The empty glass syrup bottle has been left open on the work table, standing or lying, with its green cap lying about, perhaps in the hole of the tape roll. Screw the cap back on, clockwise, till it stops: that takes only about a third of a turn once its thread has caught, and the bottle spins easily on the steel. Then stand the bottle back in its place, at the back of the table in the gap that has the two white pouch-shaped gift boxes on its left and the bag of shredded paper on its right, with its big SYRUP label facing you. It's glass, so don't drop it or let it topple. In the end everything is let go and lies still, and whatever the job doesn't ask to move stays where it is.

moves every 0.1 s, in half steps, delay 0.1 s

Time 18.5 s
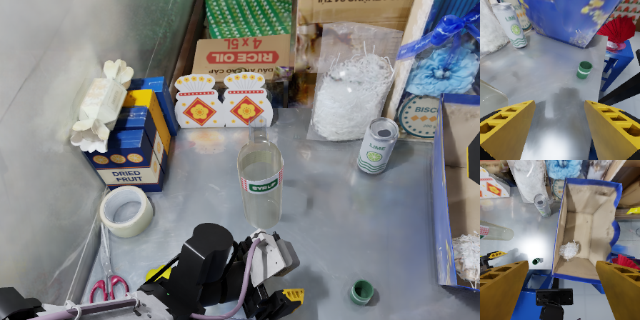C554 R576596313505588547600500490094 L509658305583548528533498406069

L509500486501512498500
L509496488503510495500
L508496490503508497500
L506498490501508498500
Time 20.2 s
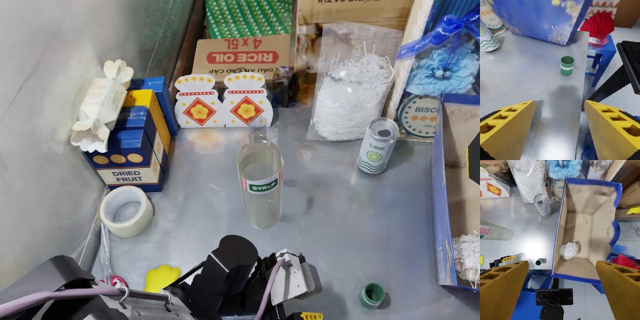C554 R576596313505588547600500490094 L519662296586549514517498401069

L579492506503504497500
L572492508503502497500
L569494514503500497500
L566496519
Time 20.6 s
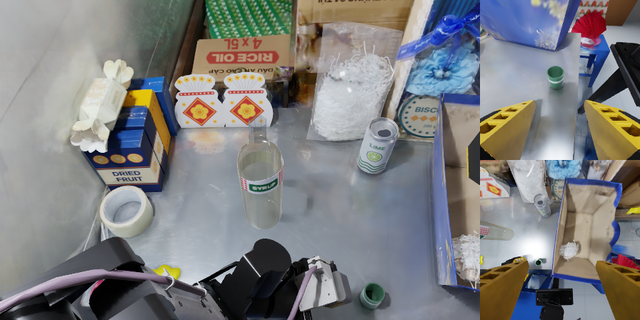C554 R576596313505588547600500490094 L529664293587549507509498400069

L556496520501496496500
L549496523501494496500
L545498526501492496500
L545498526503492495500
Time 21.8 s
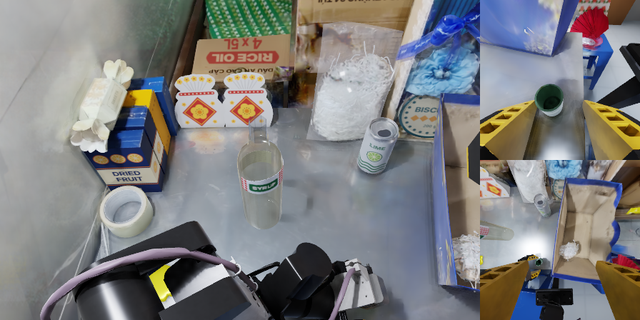C554 R576596313505588547600500490094 L542669294587549506507499400065

L517490521501492496500
L517486521501492496500
L517486521501492496500
L517486521501492498500
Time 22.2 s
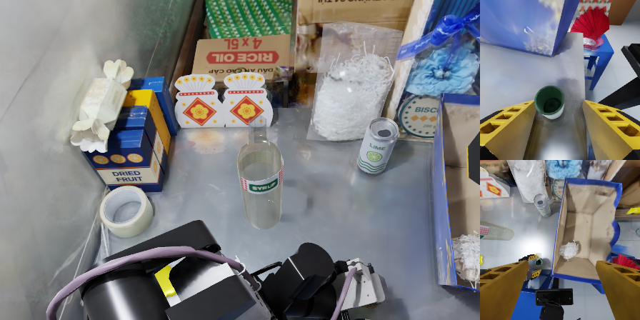C554 R576596313505588547600500490094 L543669294587548506507499400065

L517488519501492498500
L512490516501494498500
L504496509
L501500506
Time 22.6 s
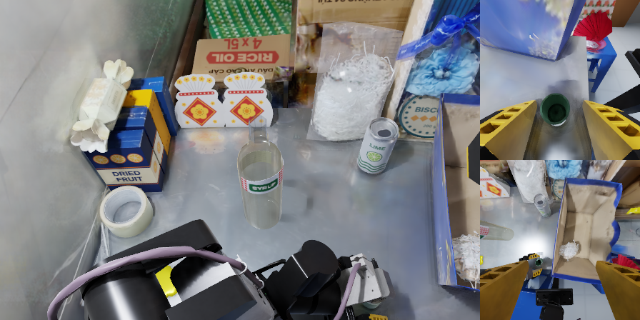C554 R576596313505588547600500490094 L545668296588547509510500401065

hold
hold
hold
hold
L500500500500500500460
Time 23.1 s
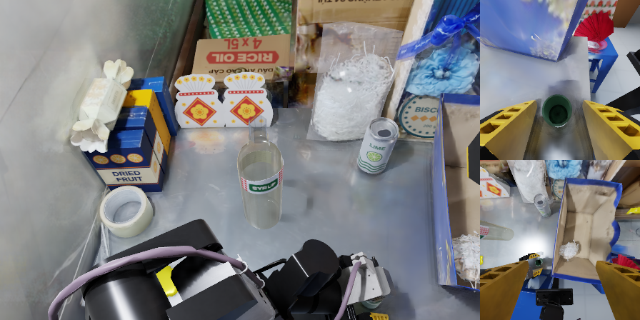C554 R576596313505588547600500490094 L545668296588547509511500401065

L500500500500500500460
L500500500500500500460
L500500500500500500468
L500500500500500500469
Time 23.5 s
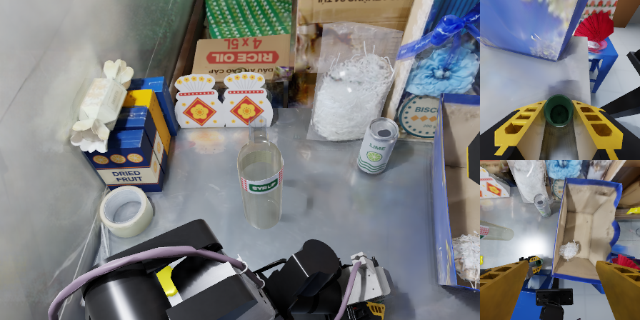C554 R576596313505588547600500490094 L545668296588547509511500401032

L500500500500500500469
L496488501
L492474502
L480462501500502510490
L472448503502504516490
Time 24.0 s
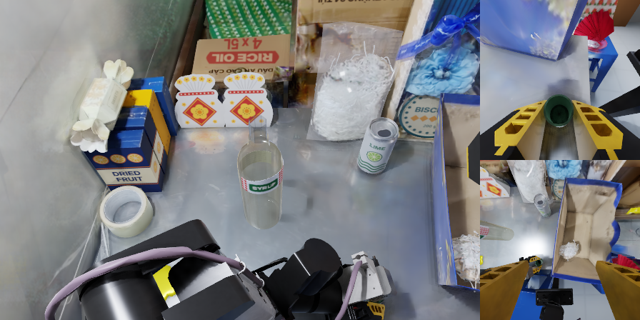C554 R576596313505588547600500490094 L545667296586550508511498401032

L465450510507506523490
L468452520512508524490
L469456524517512527490
L465460527519512528490
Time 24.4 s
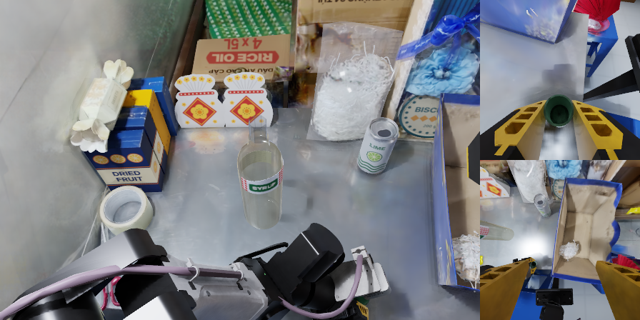C554 R576596313505588547600500490094 L538666295575566504510494401032

L462462530519512528490
L460464530520512530490
R496508511504498499500 L456466531520514530490
R493516522508496500500 L454468531520514530490
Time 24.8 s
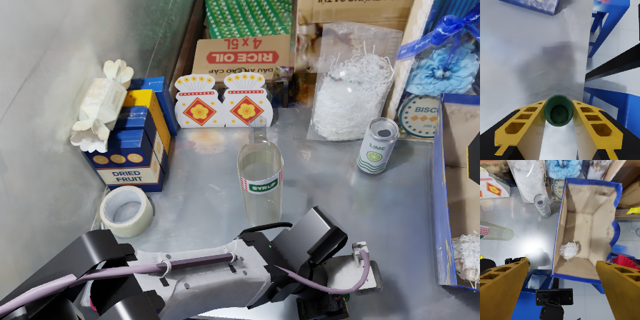C554 R576596313505588547600500490094 L528666296554584499506496400032

R481530540518490500500 L453470534519514528490
R468536549525486500500 L453472534517512529490
R464528539523486503500 L462474530515510521490
R457532535524484505500 L461480528515510521490
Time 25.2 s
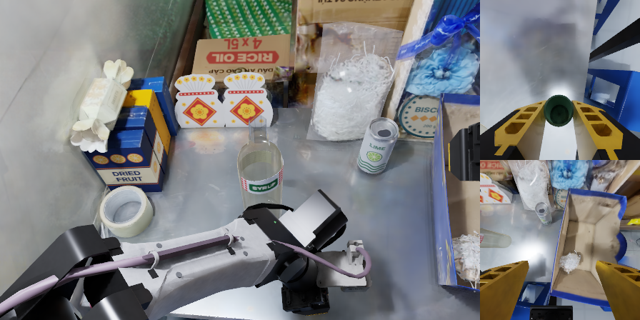C554 R574602321504583556600499495094 L519664299535594499501499400032

R450534539526482506500 L452486524512510524490
R446536533524482507500 L452488524510510524490
R439538531525482509500 L449490527510510526490
R435538530527482510500 L444492526509510529490
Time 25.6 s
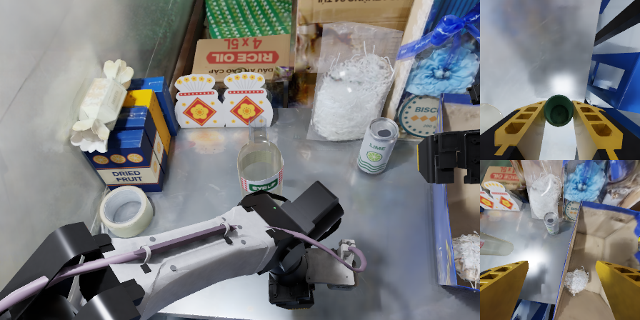C554 R569609328499575566600499502094 L512663300522598500498500400032

R436534523525482509500 L446498523508508527490
R432536518523482511500 L440500523509508529490
R428536517525480510500 L433500522507508531490
R431534510523482511500 L436498523507508529490
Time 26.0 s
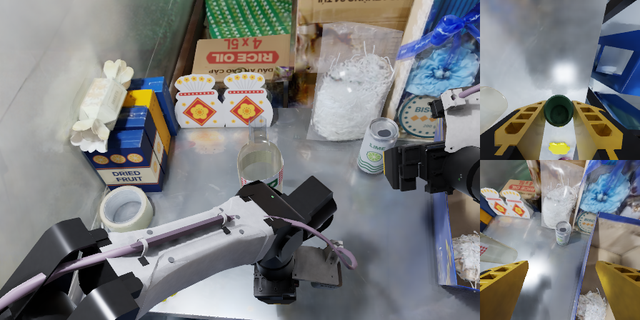C554 R559617335490562578599500513094 L502662302504600501494501400032

R427534505523480511500 L432498524505510532490
R425532505526480512500 L425498524506510534490
R433528502521482511500 L433498522505510530490
R431530494519480512500 L427498521506510534490
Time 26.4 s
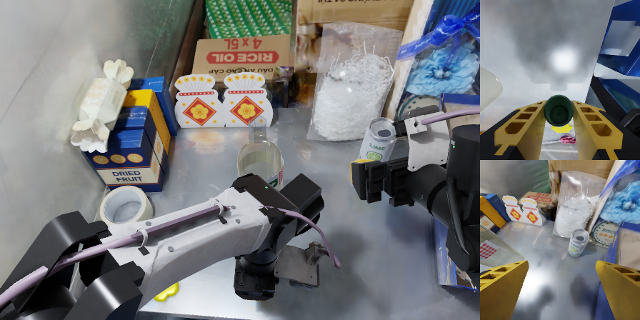C554 R548623338479549585597501523094 L491662304488599502492501400032

R425530495523478511500 L416498520505510538490
R435530493517480510500 L427500519503508532490
R435538487515478511500 L418504519504510534490
R432532483519476512500 L411508515502510536490
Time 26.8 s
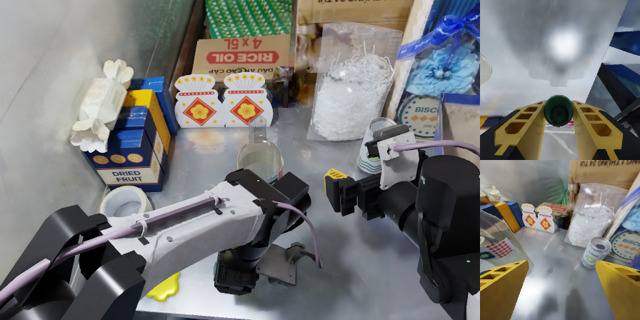C554 R537627339469534589594500533094 L481662307472596504489501401032

R441528483513480511500 L421508506500508533490
R445530476511478510500 L428522501496508528490
R447518476515478511500 L442530497497508521490
R448516473515478511500 L445532494496506517490
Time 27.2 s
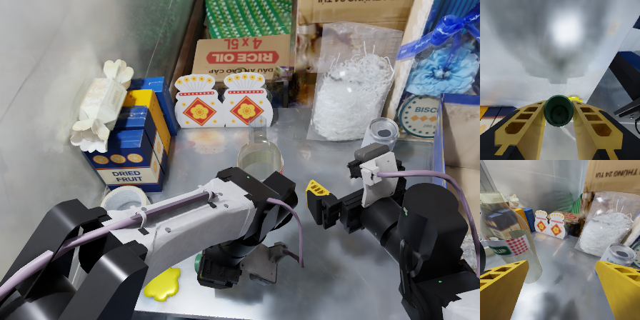C554 R529630337458520589591500543094 L472662310461592507487501401032

R456518471511480510500 L459526493495506514490
R465512473508482508500 L470520493494504510490
R469508474506482507500 L475518491496504507490
R472506478506484507500 L477518489496502507490
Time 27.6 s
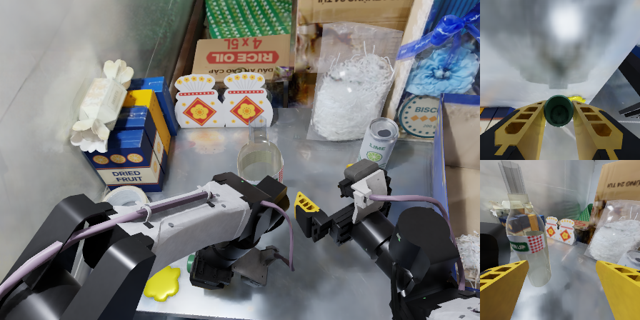C554 R523631333450510586587500550094 L469665311457590507485501401032

R473506480505486505500 L477518489496502507490
R477506483503488503500 L479516489496502507490
R479504482503488503500 L479514489495502505490
R479500482505488505500 L478512487495502505490
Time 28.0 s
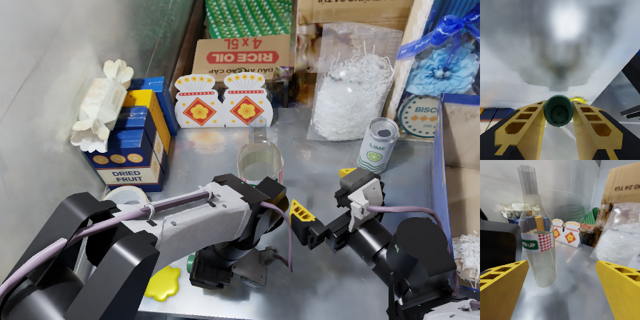C554 R520631331446505584584499554094 L468666311457590507485501401032

R479502482505488505500 L478510487495502505490
R484506485501492504500 L480510486495502505490
R489506490499494502500 L481510488495502505490
R490502494499494502500 L486506491
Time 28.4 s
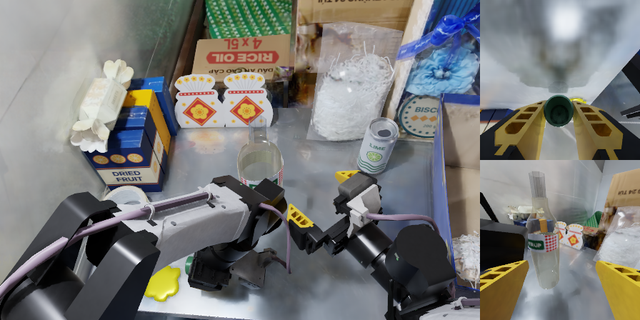C554 R519631329443502582582499557094 L467667310456590506485499401032

R492500494 L491502496
R493498496 L496500499
R495498495
R495498497
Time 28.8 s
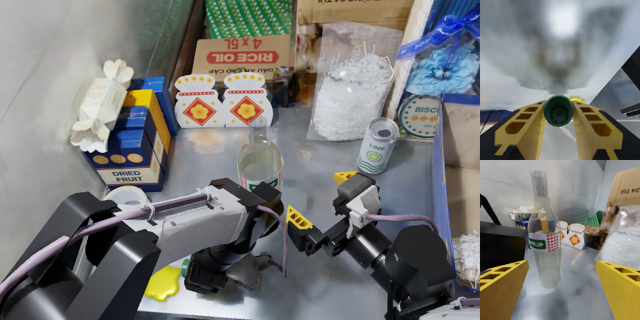C554 R518631329442502581581499558094 L466667309455589505484498401032

hold
hold
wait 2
L500504500
L502508500
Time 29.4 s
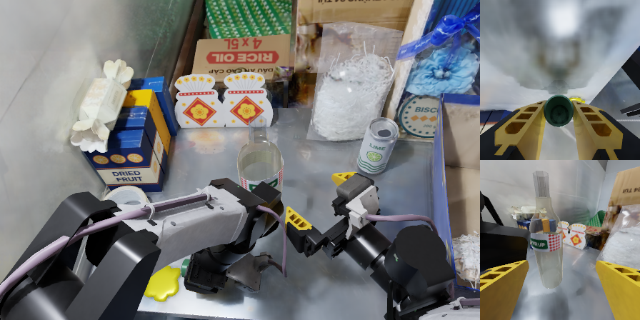C554 R518631329441502581581500559094 L466668309455589506484498401032

L500512498
L500514498
L500510498499500502525
L499508496499500502525
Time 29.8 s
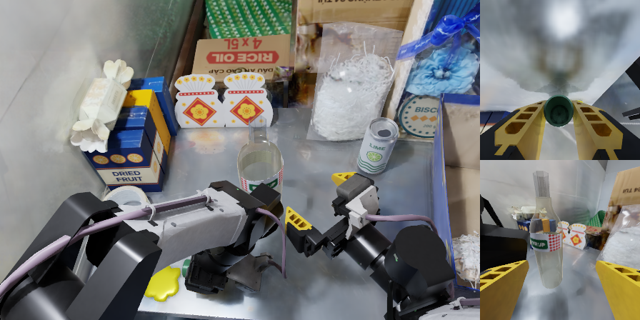C554 R518631329441502581581500559094 L466669310455589507484499401032

L499506496499500502520
L499506496
L500504498
L500504498
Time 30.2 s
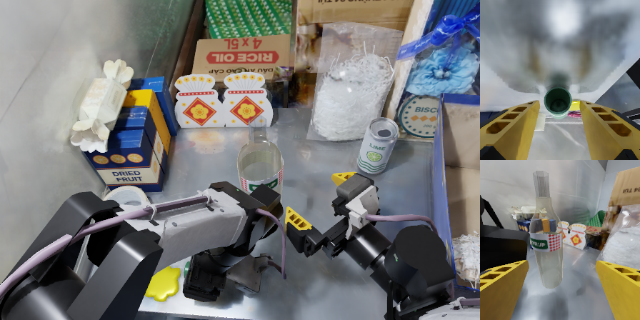C554 R518631329441502581581500559094 L466669310455589507484499401056

L501504498496500493500
L501502498496500484500
L501500498493500469500
L505494497491500455500
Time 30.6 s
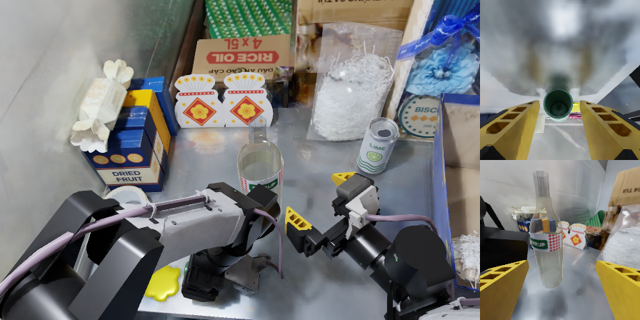C554 R518631329441502581581500559094 L464670310457590506485499401056

L510488500491502445500
L516488496491506443500
R491502504 L519492491488508441500
R479504507 L522492491488510439500
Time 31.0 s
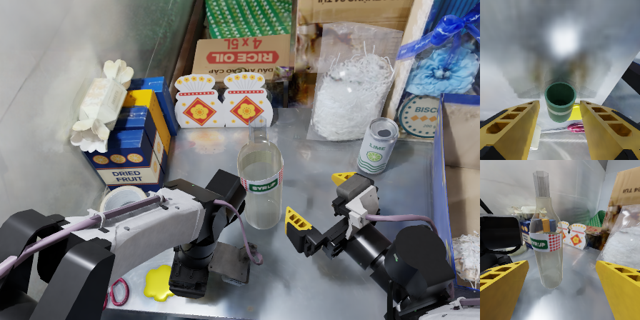C554 R517631328441502580580500559094 L462670310478598502488499401056

R462510513 L525490492489510437500
R453514526 L527490494493510436500
R447508535500508500500 L530488495495510433500
R448504539502510501500 L530486497495510433500
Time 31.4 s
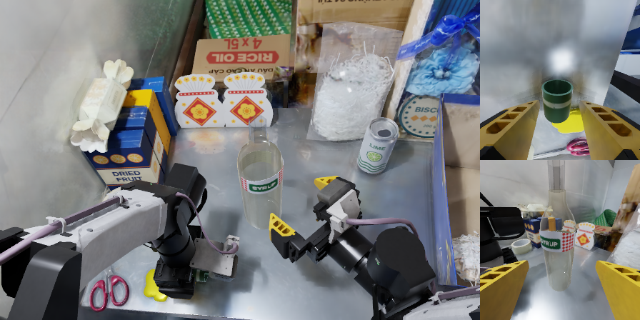C554 R509634328437503578578500563094 L462671310504600496489496401056

R455502546502510501500 L533484498496510433500
R461502554500510500500 L533484500498510433500
R471498558500510500500 L533488498496510441500
R476500553500508500500 L530490497499510451500
